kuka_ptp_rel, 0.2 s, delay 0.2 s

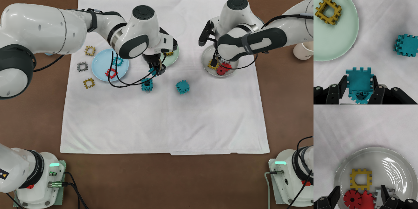R joints 13 25 15 -121 -12 145 -26, 499 -249 59, -1 0 -100, 90 -44 0, 75. L joints -28 31 -22 -109 9 139 -3, 424 44 100, -4 -9 -100, -77 -64 9, 50. Camera -86 26 1031, 34 1 -94, -1 -100 -2

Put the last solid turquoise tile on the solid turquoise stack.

R: GRIP(74.7)
L: PTP_REL {A1 -4.21, A2 3.79, A3 0.13, A4 5.97, A5 1.70, A6 -2.89, A7 -0.36}
L: GRIP(29.9)
